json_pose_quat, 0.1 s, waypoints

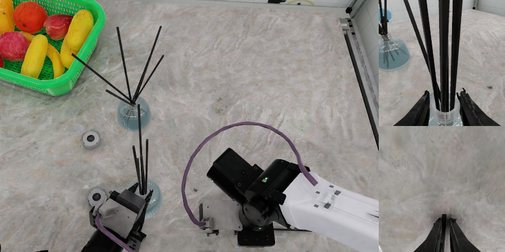R 129 -187 13, -2 -7 -100, 100 -2 -2, 8. L 180 24 74, 85 -48 -21, -50 -87 -1, 28. Camera 4 -5 708, 45 -9 -89, -3 -100 9
{"right": {"position": [0.129, -0.187, 0.013], "rotation": [0.018, 0.712, 0.701, -0.031], "gripper": 0.008}, "left": {"position": [0.180, 0.024, 0.074], "rotation": [0.158, 0.749, -0.203, 0.610], "gripper": 0.028}}

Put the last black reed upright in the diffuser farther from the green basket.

{"right": {"position": [0.110, -0.197, 0.007], "rotation": [-0.002, 0.709, 0.702, -0.072], "gripper": 0.000}, "left": {"rotation": [0.158, 0.747, -0.205, 0.613], "gripper": 0.018}}
